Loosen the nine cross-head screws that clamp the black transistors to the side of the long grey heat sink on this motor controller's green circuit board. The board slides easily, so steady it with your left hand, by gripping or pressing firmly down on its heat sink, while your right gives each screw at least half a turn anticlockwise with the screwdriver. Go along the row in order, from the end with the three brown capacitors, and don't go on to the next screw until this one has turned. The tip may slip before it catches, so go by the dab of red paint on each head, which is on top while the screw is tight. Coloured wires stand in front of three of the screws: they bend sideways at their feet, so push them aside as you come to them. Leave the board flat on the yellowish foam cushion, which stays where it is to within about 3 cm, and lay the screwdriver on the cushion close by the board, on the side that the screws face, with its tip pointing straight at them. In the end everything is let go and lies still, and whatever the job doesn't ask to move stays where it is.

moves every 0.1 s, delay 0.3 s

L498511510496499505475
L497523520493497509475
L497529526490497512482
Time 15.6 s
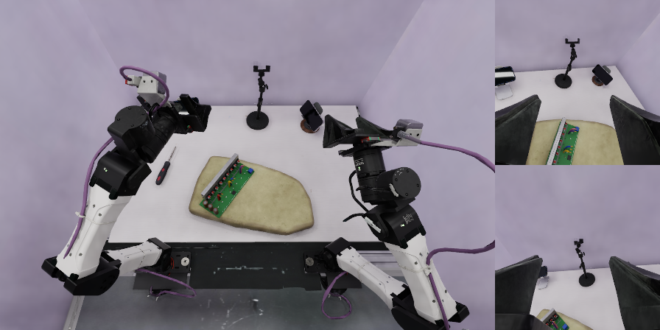C560 R556620349489469594592532521087 L461623369537505593591476465087

L493532529489496514500
L488529527490497514500
L487522522492498513500
L486522520492498513500
L486524521491499513500
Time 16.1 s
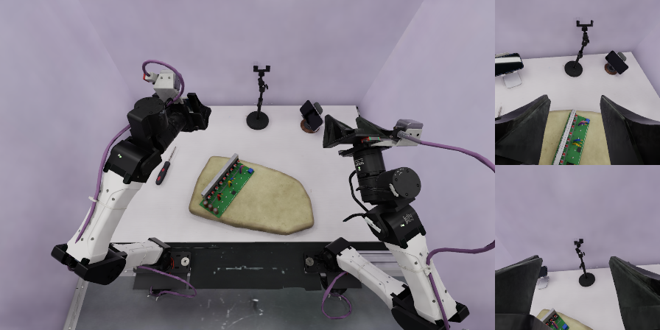C560 R556620349489469594592532521087 L461636379531523592595484472063

L486525520490499512500
L483527520489499512500
L483529519488500512500
L483527517489500511500
L481528516488500511500
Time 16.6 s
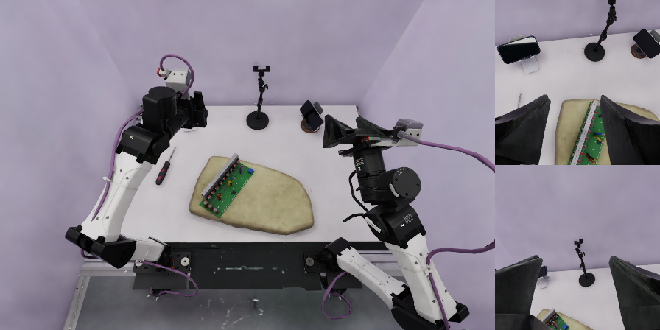C560 R556620349489469594592532521087 L456649388523541588597495477063

L480529515488501511500
L479527515488501510500
L477529513487501510500
L477530512486501510500
L477529510487502509500
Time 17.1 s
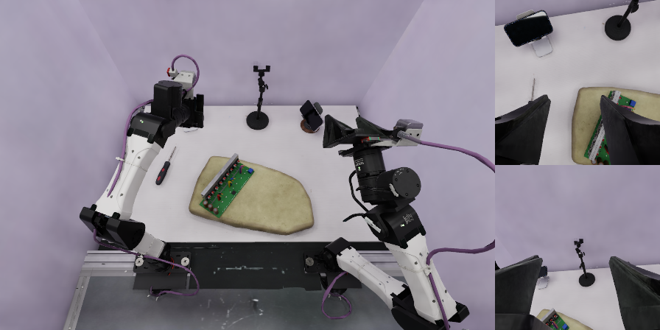C560 R556620349489469594592532521087 L449664396514559580598505479063

L476531508486502508500
L474532507485502508500
L475529506486502507500
L474530505485502506500
L473531502484502506500
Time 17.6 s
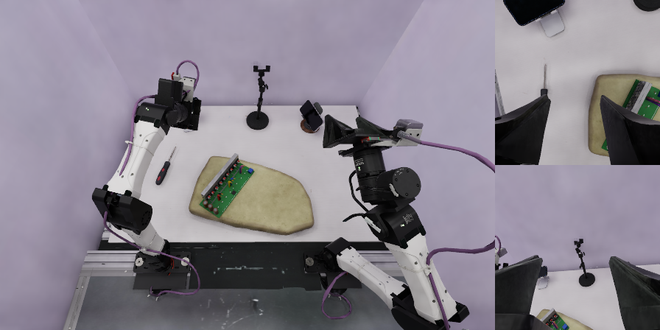C560 R556620349489469594592532521087 L441679400506574567597512478063

L473529501484502505500
L472531498483503504500
L472532496482503504500
L474530494483503503500
L473530493482503502500
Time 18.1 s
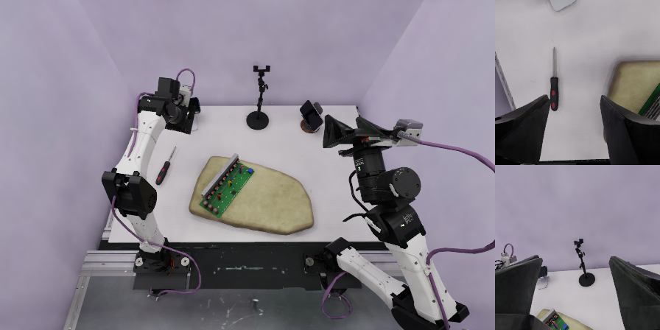C560 R556620349489469594592532521087 L431693403500587550596515476063

L473531490482503501500
L474528490482503500500
L473529486481503499500
L474527485482503499500
L476525484483503498500
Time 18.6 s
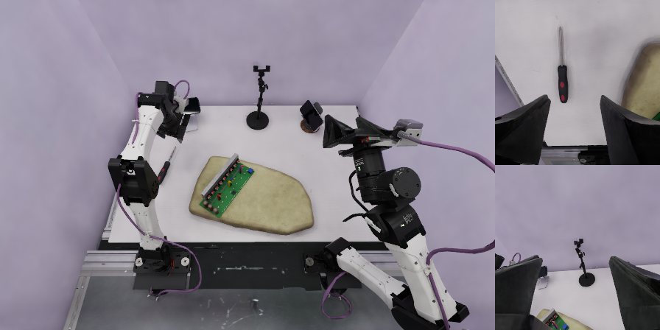C560 R556620349489469594592532521087 L421708402496595529595512472063

L483516486487502498500
L487512488489502497500
L490509489490502497500
L490508489490502497500
L489508489490502497500
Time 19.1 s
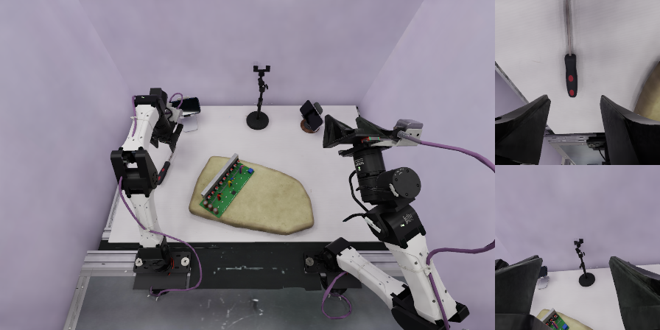C560 R556620349489469594592532521087 L412719399496599511595507469063

L490507489491501497500
L492505489492501497500
L494503490493501497500
L494503490494501497500
L494504491494501497500
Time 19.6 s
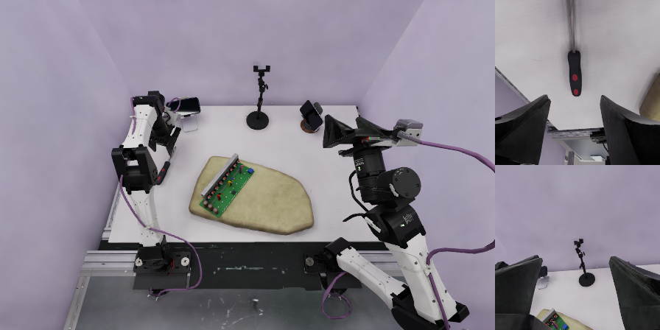C560 R556620349489469594592532521087 L409723397497600504595504468063

L494503491494500497500
L496502492494500497500
L498500493495500497500
L499497494497501497500
L499496494497501498500
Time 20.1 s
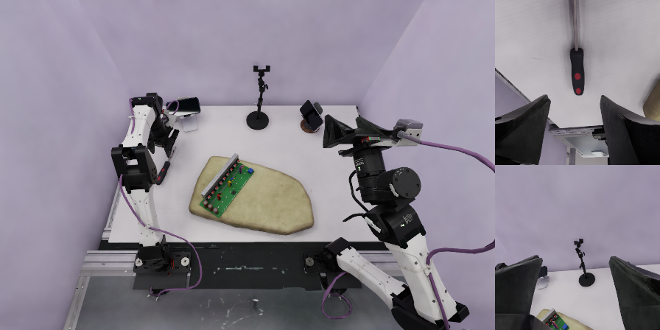C560 R556620349489469594592532521087 L407725396498600500595502468063

L499496493497500498500
L499496494
L499498496
L500500497
hold
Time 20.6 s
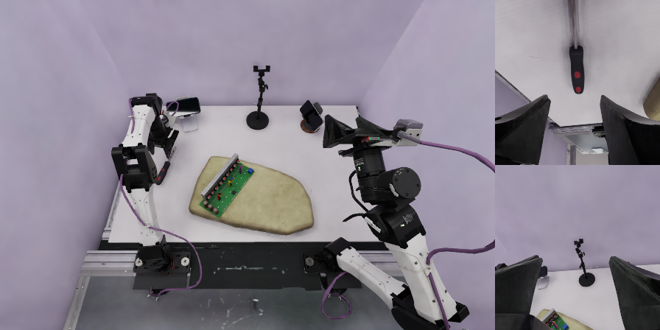C560 R556620349489469594592532521087 L407725395499600498595500467063

L501502500
hold
hold
hold
hold
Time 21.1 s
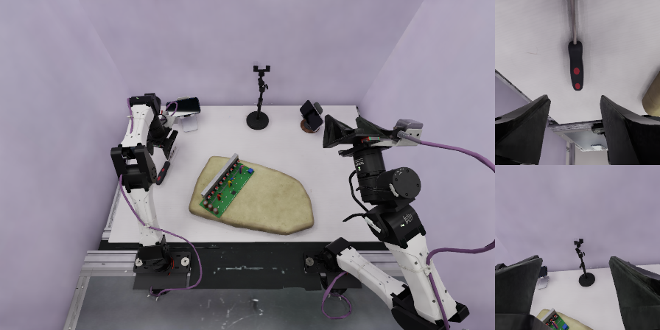C560 R556620349489469594592532521087 L407724394500600496595499468063

hold
L500515501501499500484
L501530501501498500484
L501529501500498500488
L500528504503498500500
L500523509505497501500
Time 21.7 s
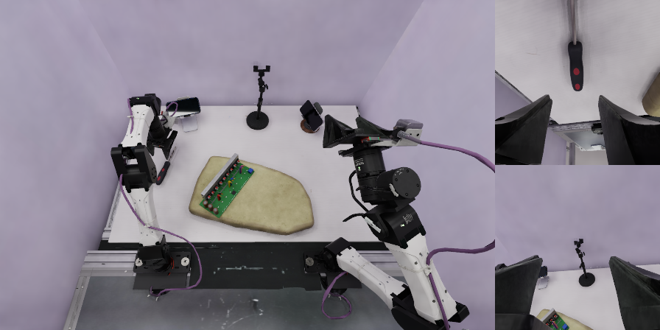C560 R556620349489469594592532521087 L407728394500600494595498468048

L500526506504497500500
L500523505503497500500
L500520506504497500500
L500519505503497500500
L500517503502497500500
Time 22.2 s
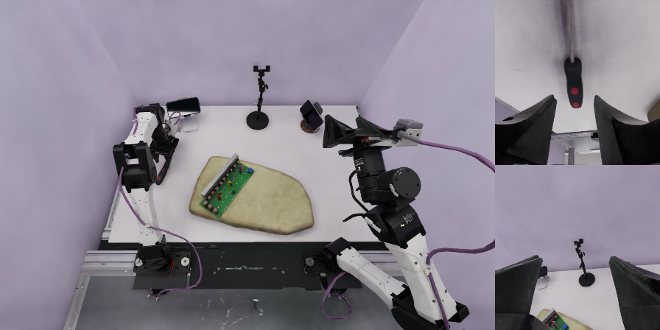C560 R556620349489469594592532521087 L407738393501600493595497468047

L500514503502498500500
L500514501
L500515501
L500515500
L500515500
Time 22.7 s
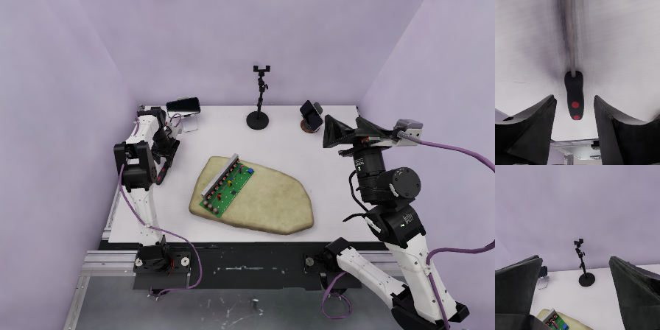C560 R556620349489469594592532521087 L407742394501600496595498469047

L500512500
L500510500
L500507500
L500506499
L500505498
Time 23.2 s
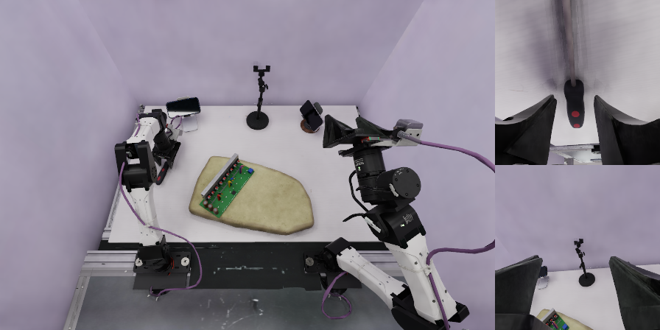C560 R556620349489469594592532521087 L407745394501600496595498469047

L500505498
L500504499
hold
hold
hold
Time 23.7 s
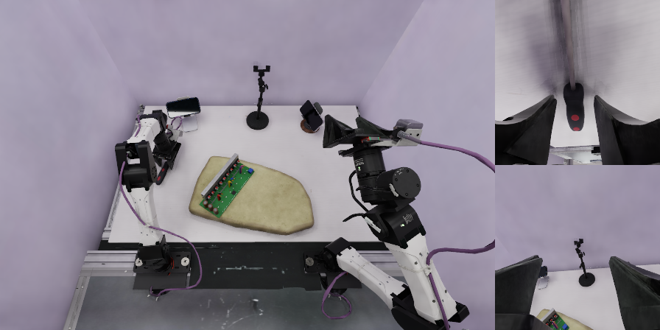C560 R556620349489469594592532521087 L407746394501600496595498469047

hold
hold
L500500499499500500460
L500500499499500500460
L500500499500500500466
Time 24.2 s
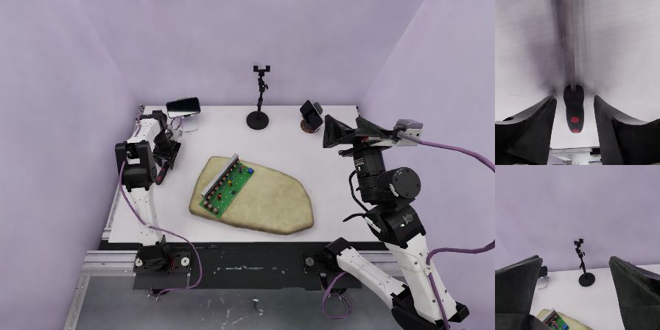C560 R556620349489469594592532521087 L407747394501600497595498470047

L501500500500500500477
L501500500500500500477
L501500500500500500477
hold
hold
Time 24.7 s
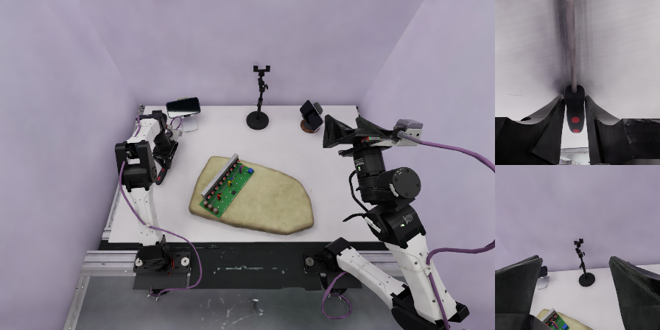C560 R556620349489469594592532521087 L407747394501600497595498470024

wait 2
R489505509499499500474 L500493500
R478511518498498501474 L500485500
R469515527498497501481 L500479500
R464518529498497502500 L500468501502500500490
R465515526499498503500 L500458501
R467510520501498505500 L500451501504500501490
R469506515502498506500 L499443501505500501490
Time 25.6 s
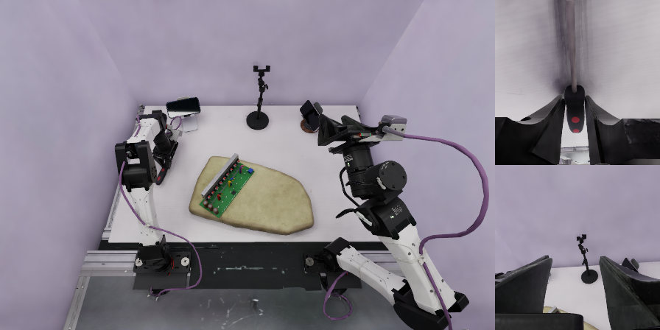C560 R548626356485475596592531523061 L407745394501600496596498471024

R469508513502498506500 L499438500506500502490
R467511512502498506500 L499432500507500502490
R467511509502498506500 L499430499508500502490
R467512507502498506500 L500430497508501502490
R467514506501498506500 L500433495507501502490
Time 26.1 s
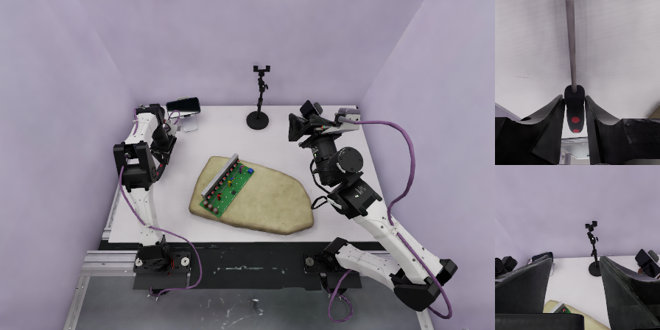C560 R533637365481480596591532525061 L407735396501600497596498471024

R468515503501498506500 L507438494507499500490
R468517501501498506500 L514443494507497499490
R468518499501498506500 L521447493508495498490
R468519497501498506500 L532452494509493495490
R469519495501499506500 L542455496510492493490
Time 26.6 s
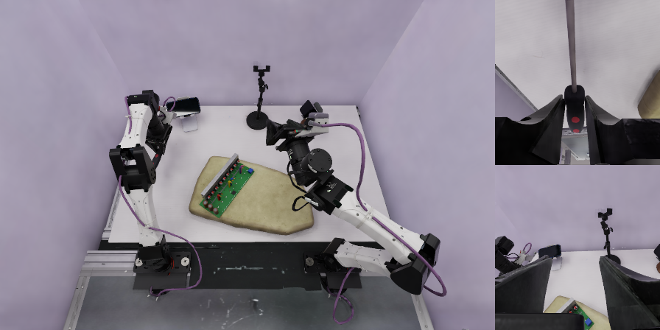C560 R518647368477483596590533528061 L407719397501600504596500473024

R469519493501499506500 L549457498511490491490
R471520491501499506500 L551459498511489490490
R472521489500498506500 L550461497511488489490
R474522488500498506500 L549462496511488489490
R475522486500498506500 L549463495510488488490
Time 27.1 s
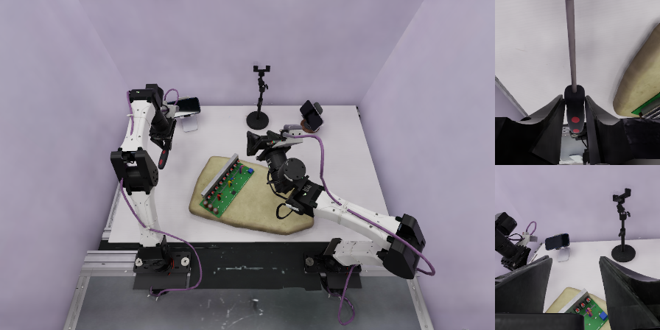C560 R504660367473485595589534530061 L419711397507599509598494483024

R475524484500498506500 L549464496511489488490
R476525483500498506500 L549464497510489487490
R477525481499498506500 L549464495510489486490
R479525480499499506500 L548462495509489485490
R481525478499499506500 L548462493509490485490
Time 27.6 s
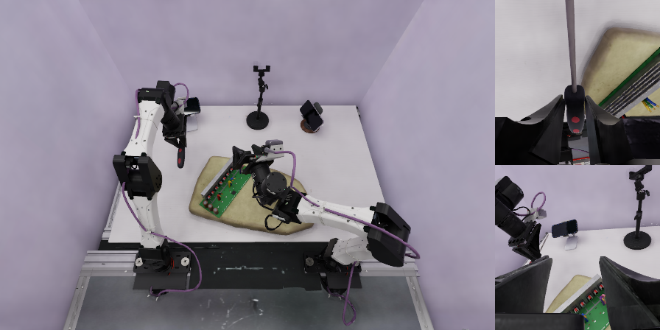C560 R494673362469488594588535533061 L436705394517597515599483497024

R483524479499499505500 L549460492508490484490
R485524481499499505500 L550460489507490483490
R488519483500499505500 L548461489507491483490
R490511492500499505500 L547460487506491483490
R492503500500500505500 L545460486506492483490
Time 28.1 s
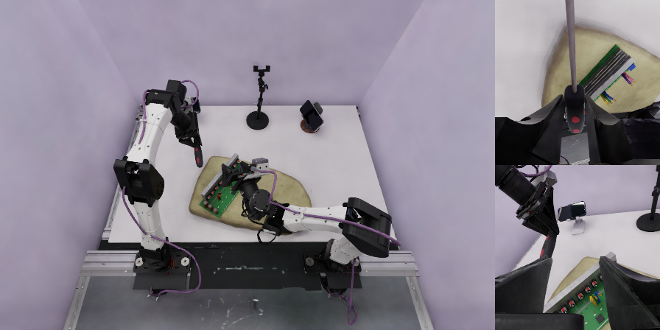C560 R485687354466491594586536535061 L452698391529594521595469509024

R494497506500500505500 L542460487506493484490
R494493506501500505500 L533464489506495486490
R492490511501500505500 L522469494506497490490
R491486516501500505500 L513475498507498493490
R490483519501500505500 L508479499507500495490
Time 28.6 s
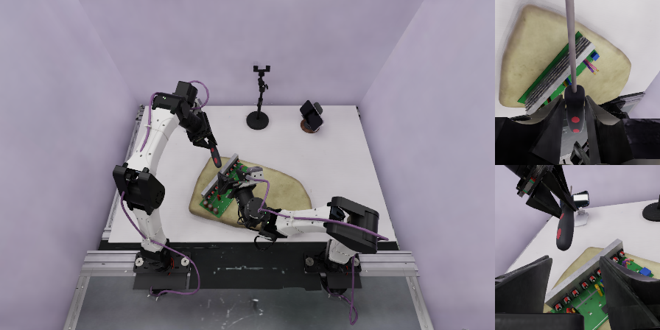C560 R482693352465492593586537536061 L466692385540589523587456520024

R491485513502499504500 L508479499507501496490
R490489510501498503500 L507479499508502496490
R491492509501497502500 L507479499508502496490
R491490511501498502500 L506480499508502496490
R491489511501498502500 L505484498506502497490
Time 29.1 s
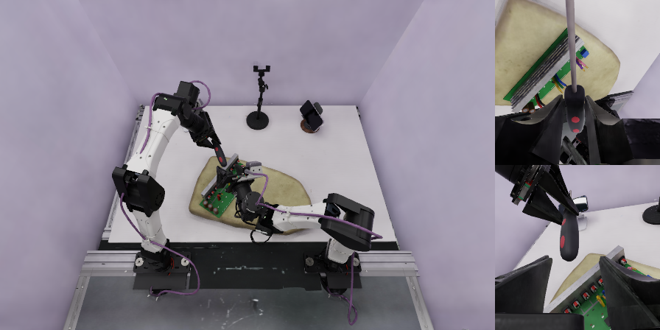C560 R481692357467491594586539534061 L467691385542588524585453523024

R490489510501498502500 L503492499503501499490
R490490509501498502500
R492491507 L500505502
R493491505 L499505503
R494491503 L499505503
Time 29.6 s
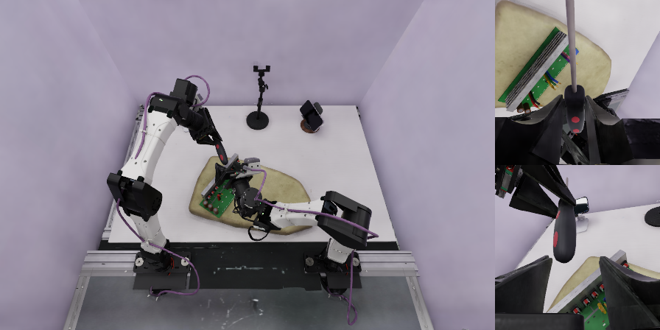C560 R480691361467490594586539534061 L469684384546584529584448517024

R494491503 L499505503
R494491503 L499505503
R495491503 L499505503
R496492502 L499504503
R497496501 L499502502
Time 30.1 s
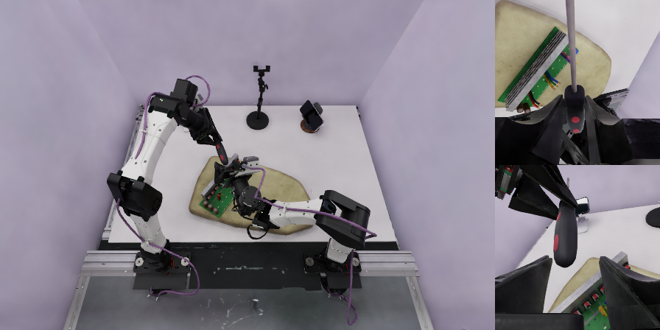C560 R479691362467490594585539535061 L469684384546584529584448517024

hold
L499498500
L499498500
hold
hold
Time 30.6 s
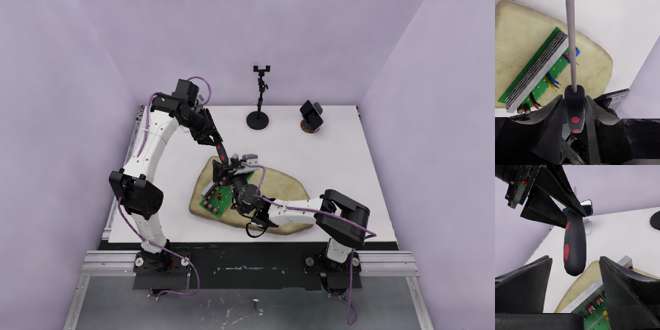C560 R478689362466489593584540536061 L469686385545585528584449518024

L499498500
hold
hold
hold
hold
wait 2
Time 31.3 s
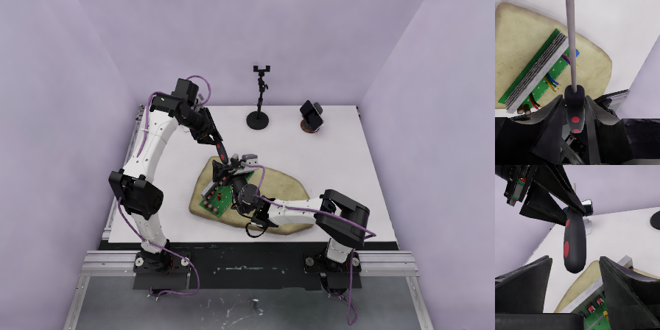C560 R478689362466489593584540536061 L469685385545584529584449518024

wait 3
R498498507500499501486
R496496513500499501486
R496497512500499501490
R495498512
R493499509500498501500
R493499510
R494499509
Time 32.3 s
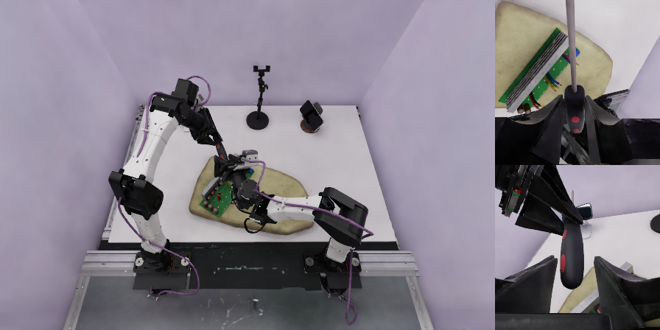C560 R477688366467488594584541535047 L469685385545585529584449518024

R495499508
R495498507
R495498507
R495500507
R495501505
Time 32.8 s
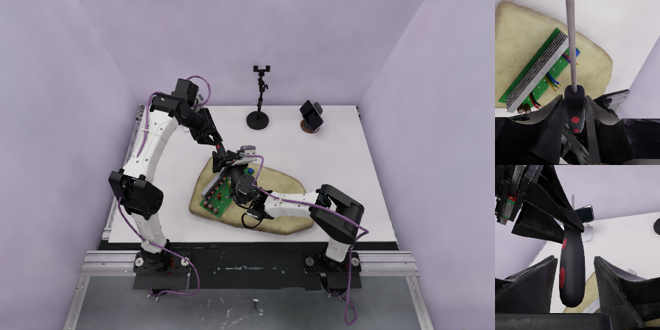C560 R475687370466488593583542536047 L469685385545585529584449518024

R497502502
R498501500
hold
hold
R498499500500499500485
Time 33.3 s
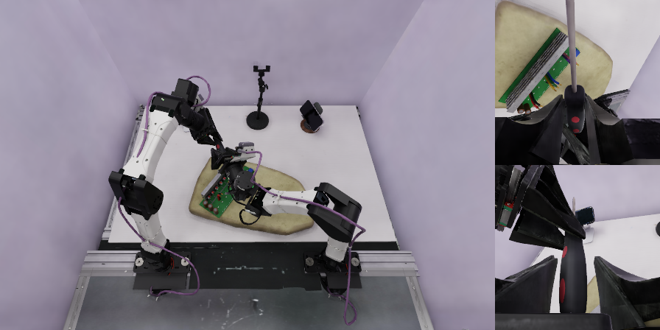C560 R474687372466488593583542536047 L469685385545585529584449518024

R497498502500499500485
R497498502500499500490
R498499501
R498501503
R497502505
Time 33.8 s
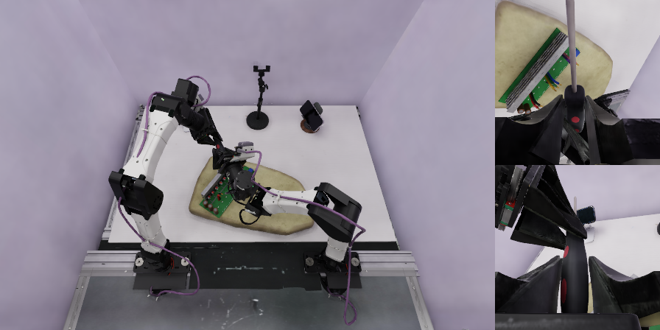C560 R474686373465488593583542537032 L469685385545585529584449518024

R497501506
R497501507
R497500507
R496500508
R497498506 L501500498
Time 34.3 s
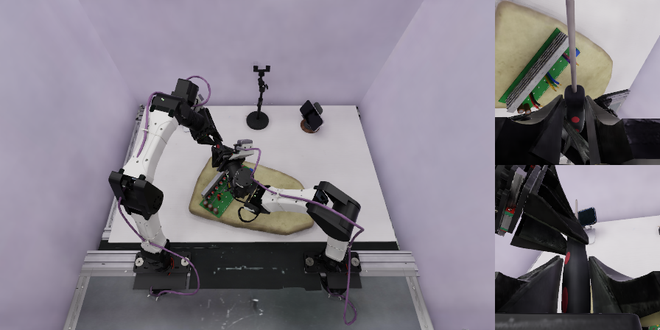C560 R473686374465488593583542537032 L469685385545585529584449518024

R498497504 L502500497
R499497502500500501468 L503500495
R499497502500500502468 L503500495498501498490
R500497502500500502473 L503500495
R500497502501501501473 L503500495
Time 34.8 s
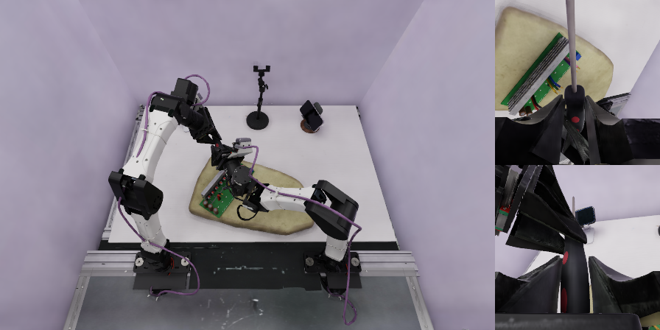C560 R472687375464489593583541537028 L468685386543585531585450518024

R500497502501501501473 L503500495
R500497502 L503500495
R501497502 L503500495
R502497502 L504500494
R502497502 L504500494
R501497501 L504500494498501498490
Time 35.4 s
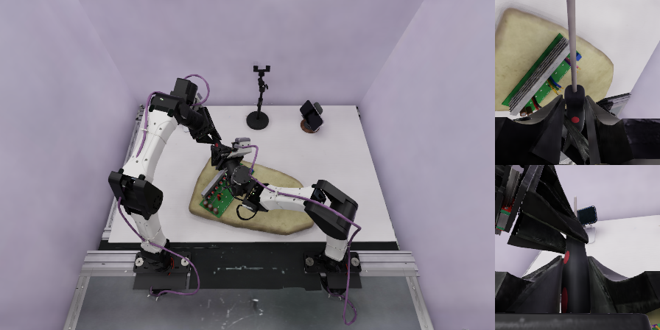C560 R472687376464489593583541537028 L468685387543585531585450518024

R501497501 L504500495
R502497501 L504500495
R501497501 L504500494
R501497501 L504500494498501498527
R501497501 L504500495498501498527
R501496501 L503500495498501499525
R502495499 L498501499
R502495499 L497501499
R502495499 L497501499
R502495499 L497501499
R502495500 L497501499
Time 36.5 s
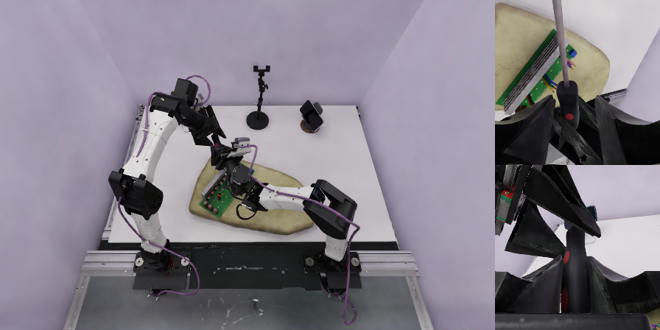C560 R471687376464490593583541537028 L470685386547583529583447518050

R502496500 L497501499
R502496500 L492491495
R502496500 L486481491
R502496499 L484476487500501502500
L482476484500503503500
R510510489497496495490 L486492482500507506500
R517517478495492491490 L491504481500512509500
R518519472494490490490 L495507494505512509500
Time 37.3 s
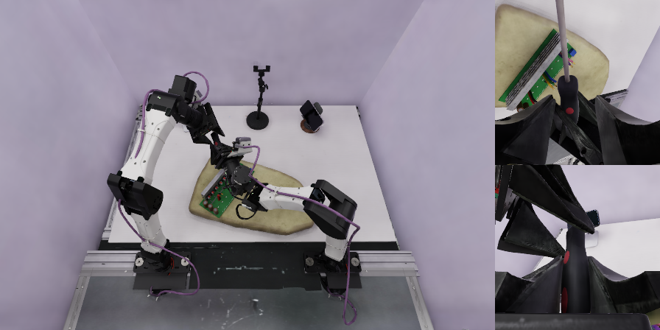C560 R471685376464486592582544538028 L468679384545584531584449516050

R517518465494486490490 L497515500508514510500
R514521462493483490490 L496521503510515512500
R512528463493484489490 L494521506511513512500
R512531462492483488490 L496518510514514512500
R512532460491482487490 L497517513516516511500
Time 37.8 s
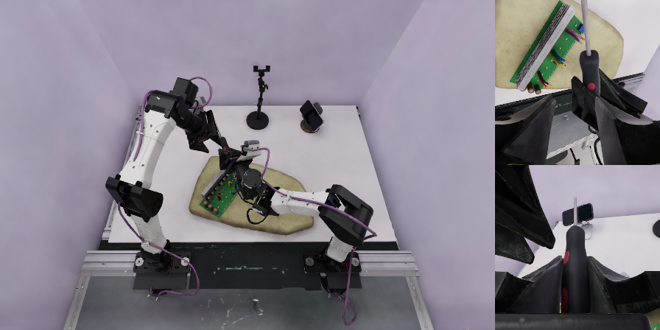C560 R481687369459492591583539541028 L468682372542589518590457506050

R511532462491483488490 L496515516516514510500
R513532460491483488490 L496517516516515510500
R514534459491482487490 L496518516516516511500
R513537462491484487490 L496516517515514510500
R515537460490483486490 L496516516516515510500
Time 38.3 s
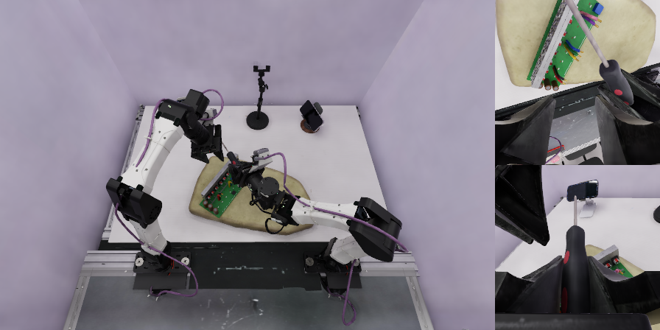C560 R489691358446501584579533551028 L469689366534593514593467486050

R516538458490483486490 L496517516516516510500
R515538461491484486490 L495516516515514509500
R517539459491483486490 L496515516515515509500
R516540461491483485490 L496515518515515509500
R517541461491484485490 L496515517514514509500
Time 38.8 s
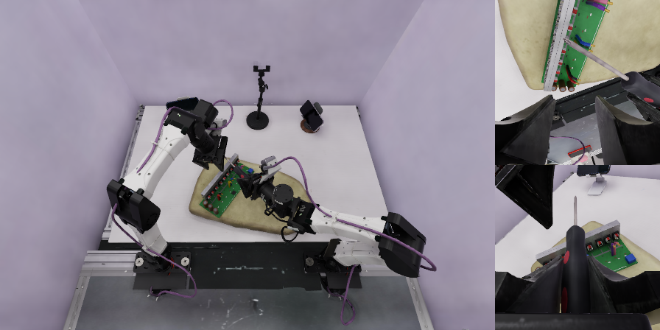C560 R497695347435512575574530560028 L469695361527596512591479465050

R512536470492487487490 L497510520513510506500
R510535474492489488490 L497509521513508505500
R509534476493490488490 L497507522513507504500
R510534476493490488490 L497508521512507504500
R510530478494491490490 L498506521511507504500
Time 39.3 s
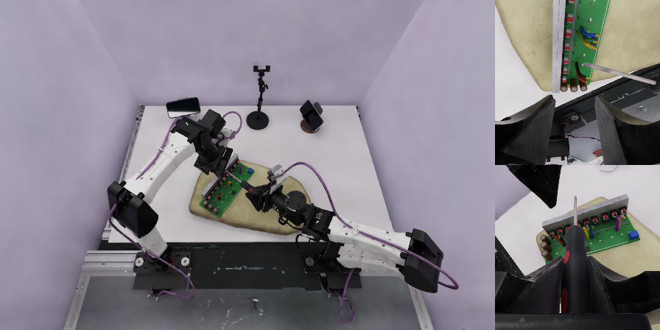C560 R503699338427521565568527568028 L469700359521597513586488450050

R507527480494492491490 L498506522511505503500
R506528482494492491490 L498506522511504503500
R506527482495493491490 L498506521510504503500
R506527482495493492490 L499505521510504502500
R507525482495493492490 L499504521510504502500
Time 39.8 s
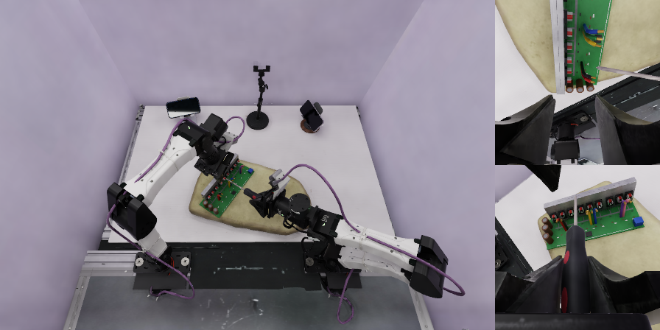C560 R506702333425527560566526571028 L468702357518597514582493443050

R505524485495493493490 L499504521510502502500
R502522487496494493490 L500502522510501501500
R501522489496495494490 L500502523510500500500
R501521490496496494490 L500501523509500500500
R501520490496496495490 L500502523509500500500
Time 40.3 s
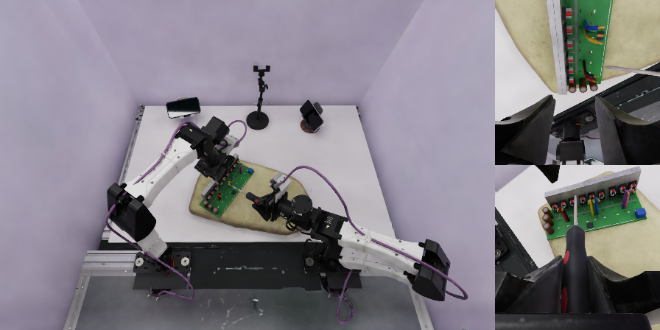C560 R508704331424530557564525573028 L468703356516598514579496439050

R500520490496496495490 L500501521508500500500
R501518492497496495490 L501501517506500500500
R500512494498497497490 L501501512504499500500
R499506497 L500502508
R499503499 L500502505
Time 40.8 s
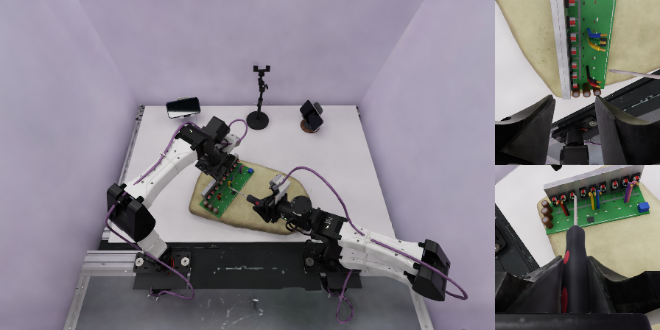C560 R509707330424534555564524573028 L469703360517597520578499438050

L499503502
L499503500
L500503500
L500503499
L500503499
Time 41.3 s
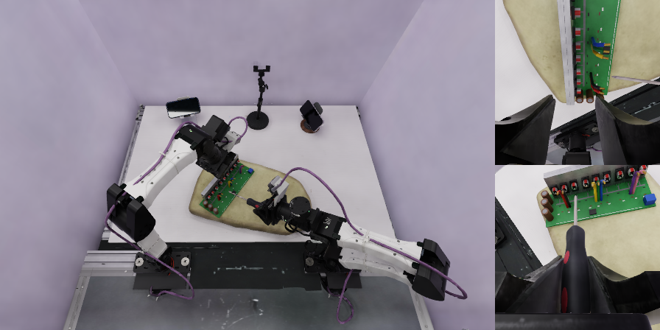C560 R508709329423536553563524574028 L469702362517596523579501438050

R499498501
R499498501
R499498501
R500497501
R499497500
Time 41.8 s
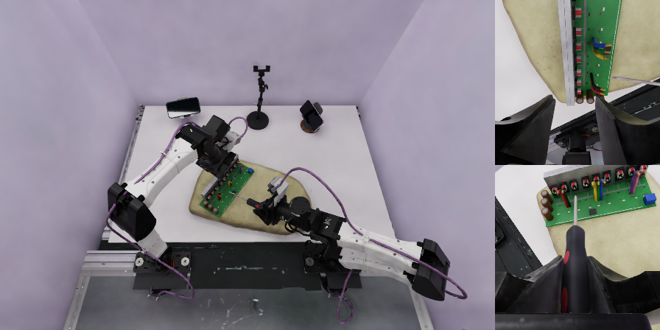C560 R508709329423536553563524574028 L469703362517596523579501438050

R499497500
R499497500
R499497500
R499498500
R499498500
R497504491503499501490 L500512506499500500490
R494510483507498502490 L501525513499499500490
R491513476509498500490 L502534518500499500492
R492510480509500499490 L505534521
R495499492508503500490 L507521518503501497500
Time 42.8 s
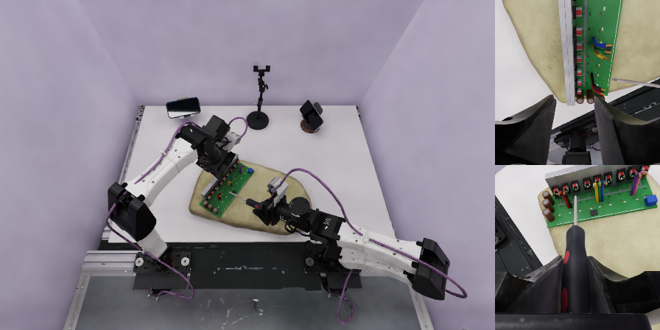C560 R507710326421535551560523576028 L468705363515597521579501439041

R496498497507505500490 L509512517505501496500
R498503496507505498490 L509508514505502496500
R497507493506504496490 L508509511504502497500
R499507497505504496490 L507507509503502498500
R500506505501506499490 L507507508502502498500
